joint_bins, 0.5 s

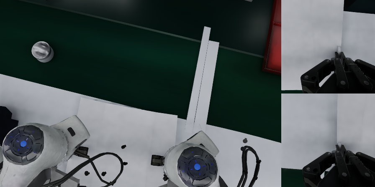R joints 24 -3 6 -158 3 155 20, 336 -111 80, -2 0 -100, -11 99 0, 9. L joints -13 -12 -10 -169 -6 156 -23, 301 185 79, -2 0 -100, -8 100 0, 8. Camera 346 -15 898, 20 5 -98, 24 -97 0

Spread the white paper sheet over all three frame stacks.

127 134 128 128 128 134 127 0 129 135 127 128 130 135 127 1
